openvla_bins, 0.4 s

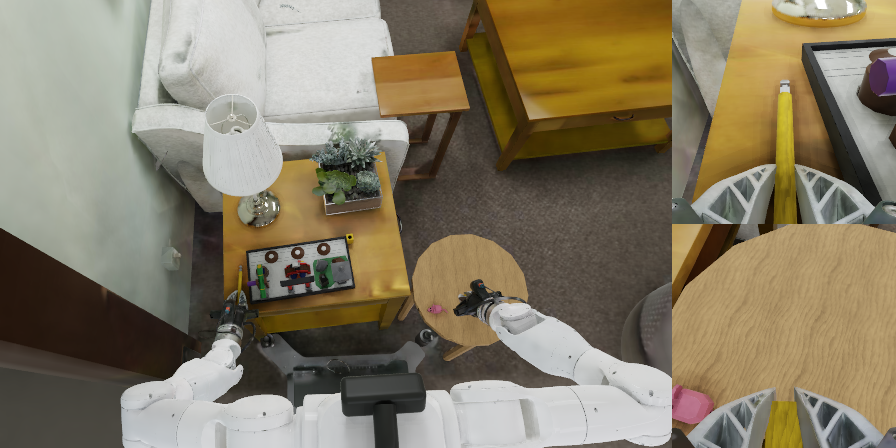R 395 225 1379, -18 -11 98, 94 -32 14, 18. L -313 228 1456, -2 -57 82, 100 -3 0, 10. Camera 1433, -1 -40 -92

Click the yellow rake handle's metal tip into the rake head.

128 128 128 128 128 128 17 128 123 117 128 128 128 0
